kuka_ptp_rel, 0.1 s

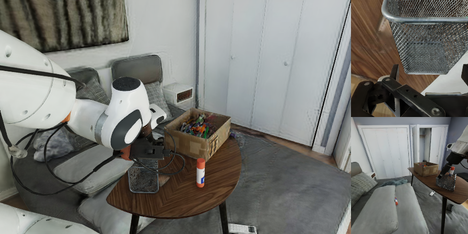R joints 19 -34 -6 -163 6 153 -22, 412 116 77, 32 19 -93, -52 85 0, 88. Camera -64 -358 564, 73 52 -45, 57 -82 -3

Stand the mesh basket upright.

PTP_REL {A1 0.13, A2 0.38, A3 -0.11, A4 -0.30, A5 0.14, A6 0.68, A7 -0.15}
